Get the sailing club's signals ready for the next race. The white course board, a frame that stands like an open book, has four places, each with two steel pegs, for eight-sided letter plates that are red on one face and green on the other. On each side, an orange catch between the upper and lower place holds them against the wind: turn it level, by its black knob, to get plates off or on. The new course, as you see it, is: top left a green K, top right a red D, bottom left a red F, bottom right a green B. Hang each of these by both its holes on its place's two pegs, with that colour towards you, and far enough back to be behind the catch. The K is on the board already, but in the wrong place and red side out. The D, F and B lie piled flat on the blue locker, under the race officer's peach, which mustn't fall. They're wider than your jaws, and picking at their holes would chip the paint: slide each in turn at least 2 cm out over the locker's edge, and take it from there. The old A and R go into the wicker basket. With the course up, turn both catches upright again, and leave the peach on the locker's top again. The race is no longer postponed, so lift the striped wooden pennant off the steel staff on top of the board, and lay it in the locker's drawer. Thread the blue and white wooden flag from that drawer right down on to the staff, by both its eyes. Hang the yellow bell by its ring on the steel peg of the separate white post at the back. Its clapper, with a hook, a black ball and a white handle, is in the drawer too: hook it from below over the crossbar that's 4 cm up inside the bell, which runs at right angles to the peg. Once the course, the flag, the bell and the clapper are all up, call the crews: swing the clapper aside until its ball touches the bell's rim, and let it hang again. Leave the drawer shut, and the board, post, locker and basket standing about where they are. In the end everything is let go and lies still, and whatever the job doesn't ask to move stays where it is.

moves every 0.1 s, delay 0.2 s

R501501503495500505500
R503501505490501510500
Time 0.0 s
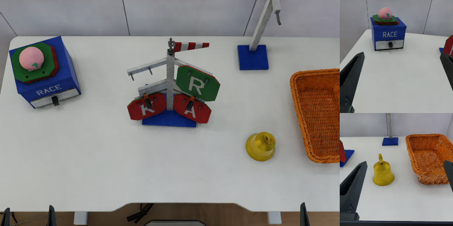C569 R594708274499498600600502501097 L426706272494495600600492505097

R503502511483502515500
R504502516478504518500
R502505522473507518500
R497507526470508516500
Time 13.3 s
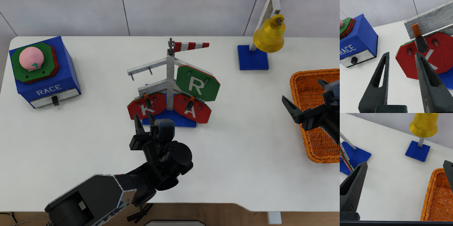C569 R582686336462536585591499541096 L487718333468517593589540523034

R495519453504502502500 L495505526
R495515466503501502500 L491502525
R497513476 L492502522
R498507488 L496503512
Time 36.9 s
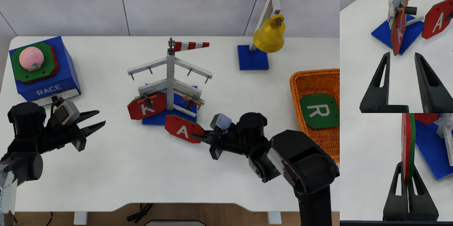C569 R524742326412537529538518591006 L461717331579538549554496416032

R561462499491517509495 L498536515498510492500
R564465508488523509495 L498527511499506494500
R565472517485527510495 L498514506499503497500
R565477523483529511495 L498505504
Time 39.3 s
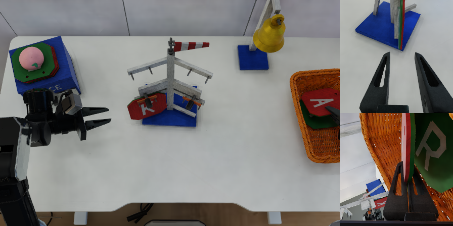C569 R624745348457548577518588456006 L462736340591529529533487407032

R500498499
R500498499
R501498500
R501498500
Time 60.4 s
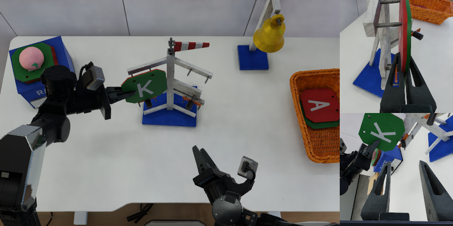C569 R522703305465519592553585502036 L483706345593521530533487406006

hold
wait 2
L498502505
L497503509
L496505512
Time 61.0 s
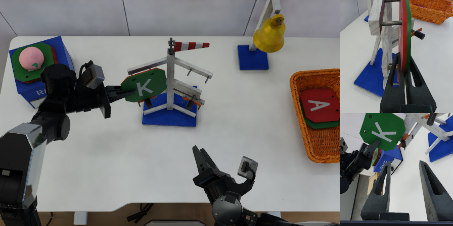C569 R522703305465519592553585502036 L483706346593521530533487407006

L496505512500501501494
L498503508
L499501504
hold
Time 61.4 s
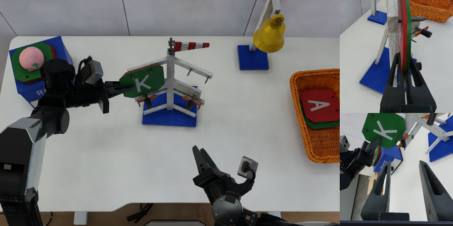C569 R522703305465519592553585502036 L481708350593521530533488406006

hold
hold
L500500500500499500540
L500500500500500500540
L501501499500500500540
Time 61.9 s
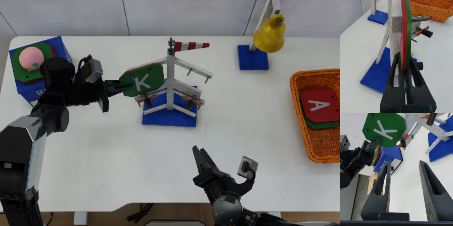C569 R522703305465519592553585502036 L481708350593521530533488406009

L500501499500500500540
L500500499500500500540
L500501499500500500536
L500501500500500500519
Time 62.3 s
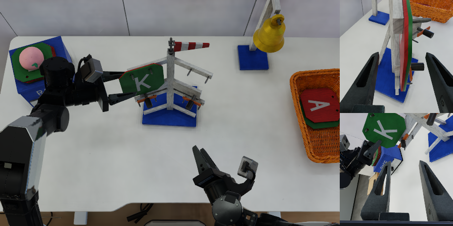C569 R522703305465519592553585502036 L481708350593521530533489406068

L500501500500500500507
hold
hold
hold
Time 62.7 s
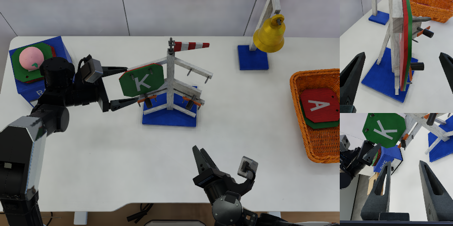C569 R522703305465519592553585502036 L481708350593521530533489406095

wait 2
L489497496
L477494493
L462492491499498500500
L456489491
L453495501496486503500
L453501512492474507500
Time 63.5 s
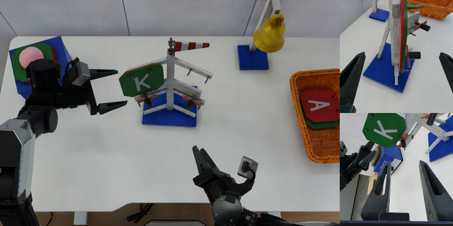C569 R522703305465519592553585502036 L472707347593521529532488406095

L456503516492468509500
L458503518492466509500
L458503517493465508500
L457503516493465508500
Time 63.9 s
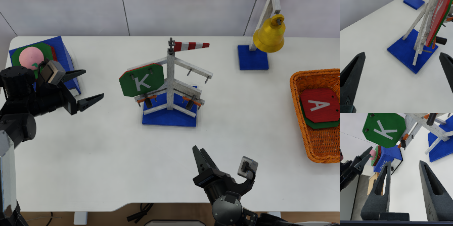C569 R522703305465519592553585502036 L453708352574535557565483426095

L456503514493465508500
L456502513493465508500
L457500510494465508500
L458497510495466508500
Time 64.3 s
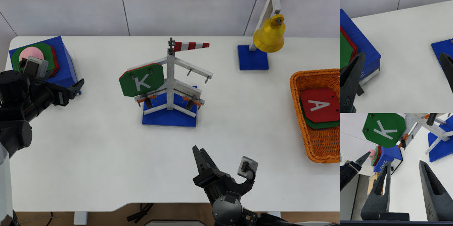C569 R522703305465519592553585502036 L437710358538548579592486464095

L464495508496471506500
L469495508498475505500
L478499506498481504500
L485500505498487503500
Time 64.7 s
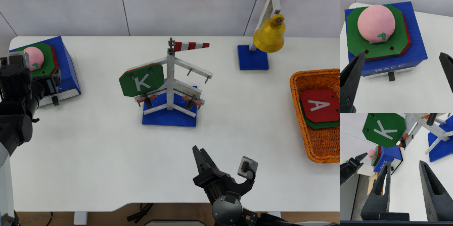C569 R522703305465519592553585502036 L417710361487556582598496518095

L494499503499494501500
L499499502
hold
hold
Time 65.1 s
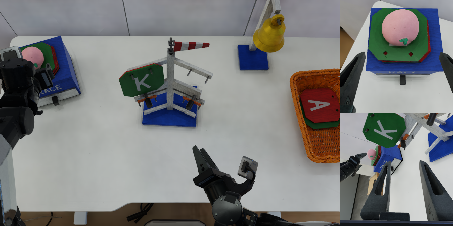C569 R522703305465519592553585502036 L411710362473557577594499533095

L498506510
L495512519
L491521527
L489524531
L488523532
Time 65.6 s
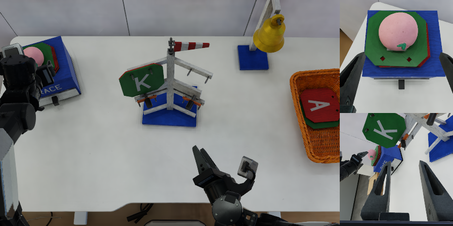C569 R522703305465519592553585502036 L411712366473557578594499533095

L489522531
L490517525501501500500
L492513520
L495506511
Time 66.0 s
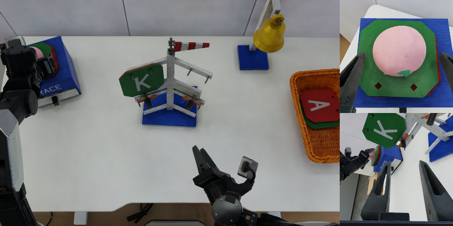C569 R522703305465519592553585502036 L407721377474558577594499533095

L498500505
L499499502
L499498501
L499498501
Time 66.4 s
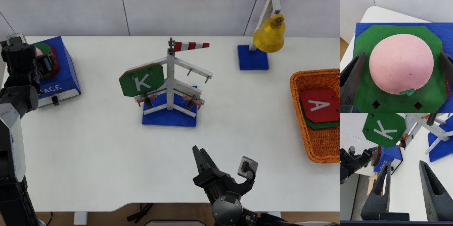C569 R522703305465519592553585502036 L406724381474558577595499532095

L499498501
L499498501
hold
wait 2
L500500500499500500492
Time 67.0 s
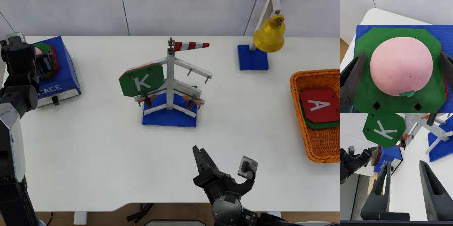C569 R522703305465519592553585502036 L405724381474557578595499532095

L500500500499500500492
L500500500500500500484
L500501499500500500484
L500501499500500500484
L500502499499500500484
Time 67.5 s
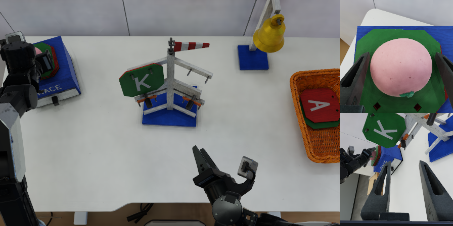C569 R522703305465519592553585502036 L405723382474557578595499532080

L500501500500500500484
L500500500500500500484
L500500500500500500484
L500500500500500500484
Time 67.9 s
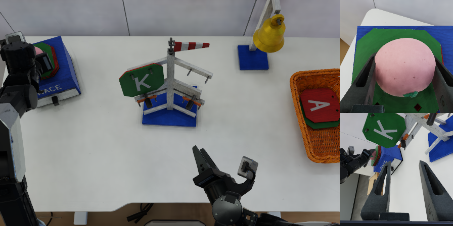C569 R522703305465519592553585502036 L405723381474557578595499532060

L500500500500500500492
L500500500500500500492
L500500500500500500492
hold
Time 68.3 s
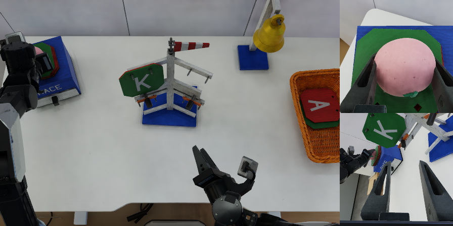C569 R522703305465519592553585502036 L405723381474557578595499532058

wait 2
L500490500
L500480500
L500475500
L500472502
L506480493502502502490
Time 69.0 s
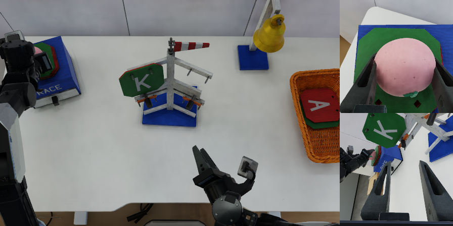C569 R522703305465519592553585502036 L405721381474559577595500532058

L512488484501504503490
L521495467501505503490
L527499457501505502490
L526512448501503500490
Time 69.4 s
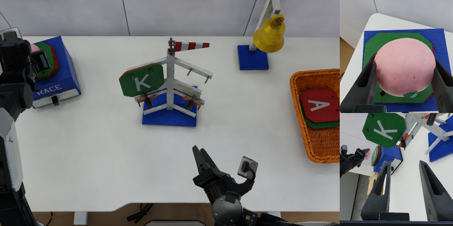C569 R522703305465519592553585502036 L407715377475557578595502530058

L522522447502500499490
L516540451500497497490
L512551458499496496490
L508557465498496497490
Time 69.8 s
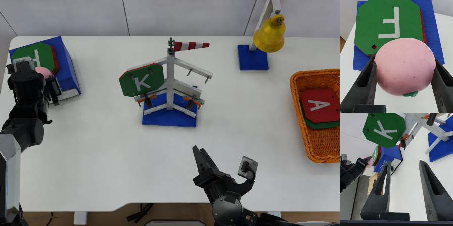C569 R522703305465519592553585502036 L416719359476553581596500528058

L508558469497497499490
L507551475496499500490
L507544478496500501490
L505530484
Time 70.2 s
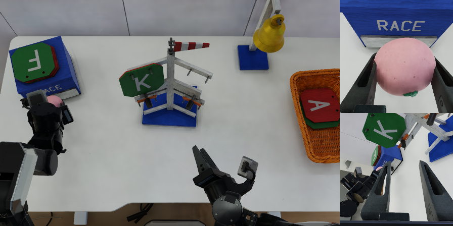C569 R522703305465519592553585502036 L420738347474555580594497533058

L505523487497501501490
L502519493
L501518497
L501521499
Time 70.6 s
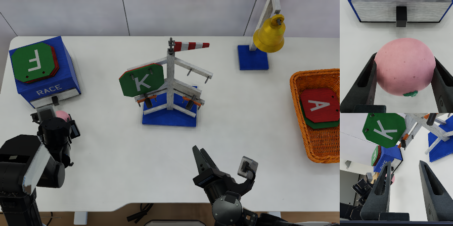C569 R522703305465519592553585502036 L421750342474557578594499533058

L501522498
L501519499
L500517498
L501510499
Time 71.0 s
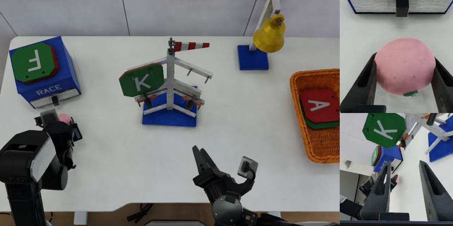C569 R522703305465519592553585502036 L422756342474557578595499533058

L501505499
hold
hold
hold
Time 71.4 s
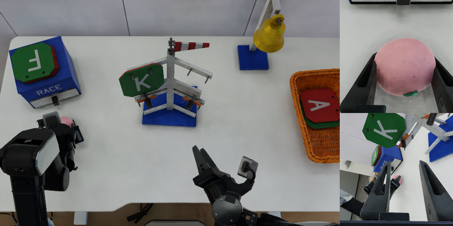C569 R522703305465519592553585502036 L422760341474558577595500533058

L501500500501500500538
L500500500501500500538
L500500499500500500528
L500501499499500500509
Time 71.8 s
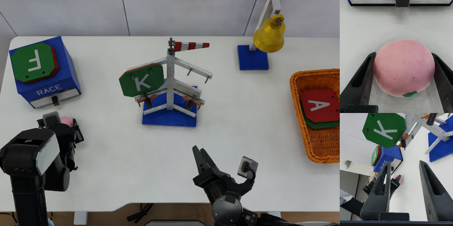C569 R522703305465519592553585502036 L422760342474557578595499533067

hold
hold
hold
hold
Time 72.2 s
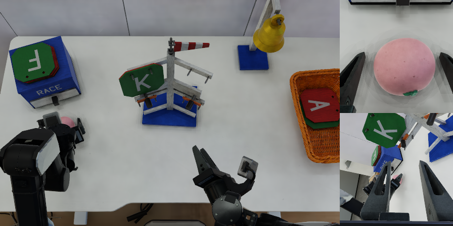C569 R522703305465519592553585502036 L422760341474557578595500533095

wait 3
L503493490
L506486480
L510476468
L512471462
L505462486503501501500
L497456512504501501500
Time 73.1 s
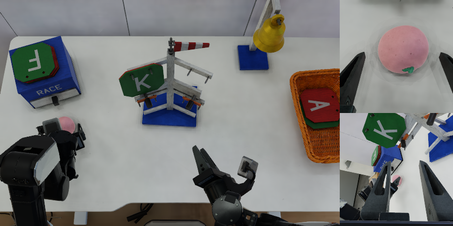C569 R522703305465519592553585502036 L424754333473557577594500533095

L488450538508499501500
L485447550510499501500
L483450554509499501500
L482453553508499502500
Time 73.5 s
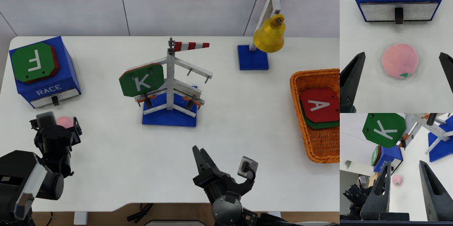C569 R522703305465519592553585502036 L423739338473554580595500531095

L484457547508499502500
L486463540507499501500
L489475528504499500500
L491483520502500500500
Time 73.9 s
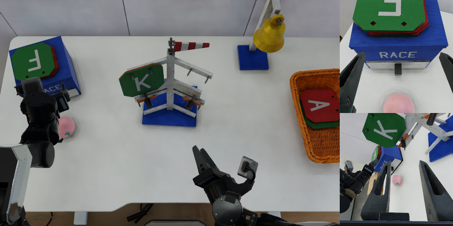C569 R522703305465519592553585502036 L418722356472545585595500532095

L495492510
L497497505
hold
hold
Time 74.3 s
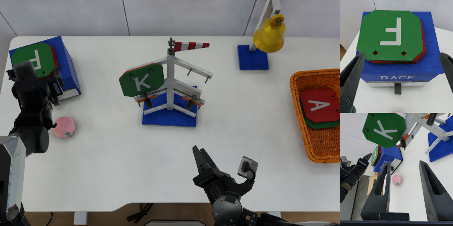C569 R522703305465519592553585502036 L415716363472542586595499532095

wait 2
L499501510497502502500
L499501519493504504500
L499501531490506506500
L499500539487507507500
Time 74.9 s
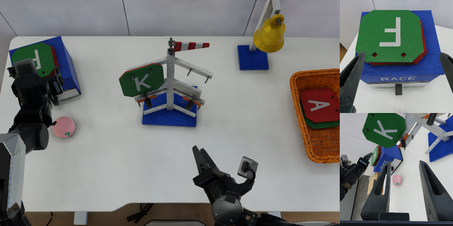C569 R522703305465519592553585502036 L415717365472545585595502530095

L498500540488507506500
L498499538489507506500
L495503526492504504500
L493507517496502502500
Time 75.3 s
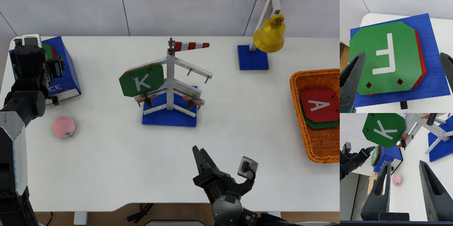C569 R522703305465519592553585502036 L414718378476557578597515518095

L492511506
L492512501
L495507499
L498504498
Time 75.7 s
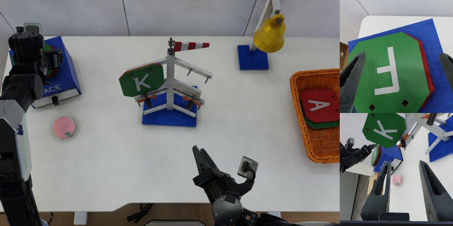C569 R522703305465519592553585502036 L412720383477561576597519514095

hold
hold
hold
hold
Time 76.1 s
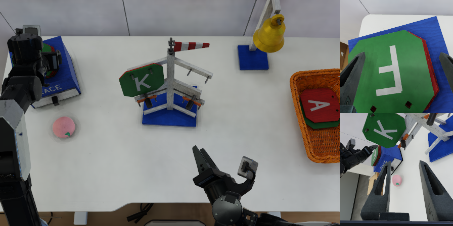C569 R522703305465519592553585502036 L411721383477561576597519514095

L496501499
L493501498
L490503496
L490505496
L487503496
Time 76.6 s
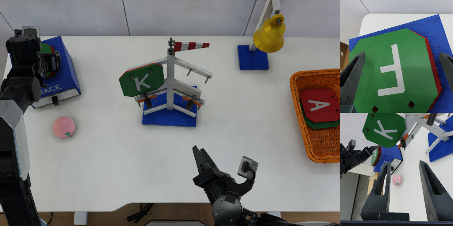C569 R522703305465519592553585502036 L410723383477561576597519514095

L484501495
L479499493
L477499492
L478499493
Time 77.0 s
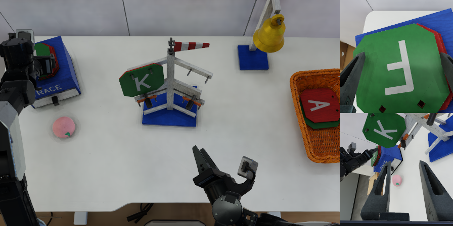C569 R522703305465519592553585502036 L405724381478561576597519513095

L480500494
L488499496
L494499498
L500487499
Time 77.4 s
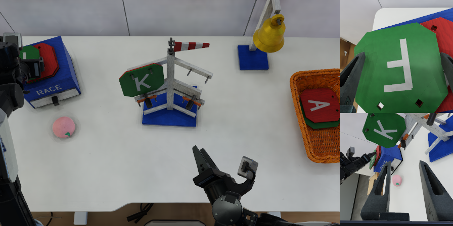C569 R522703305465519592553585502036 L398724379477561576597519514095

L503474499
L508473487507497497500
L513477475514493495500
L518494461515491493500
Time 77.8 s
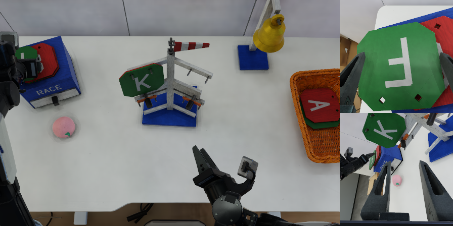C569 R522703305465519592553585502036 L397722378477563574597519514095

L520504457515491492500
L516507464511493493500
L513506472507496495500
L507501486504498498500
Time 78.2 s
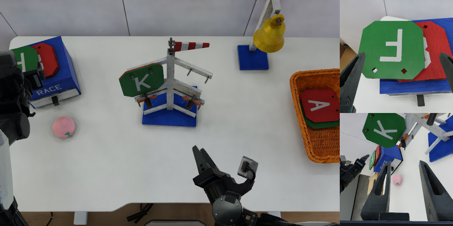C569 R522703305465519592553585502036 L403716365472546584595504530095

L503499494
hold
hold
hold
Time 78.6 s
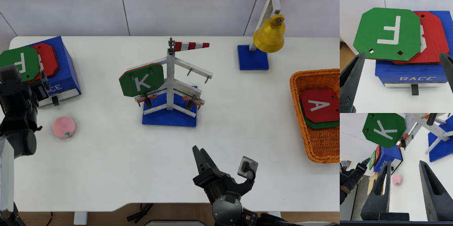C569 R522703305465519592553585502036 L406717360471543586595500532095

L494500499500503506492
L488501499499506513492
L480505496498511519484
L476507494498516523484
L476509491499519524484
L479509490500522524484
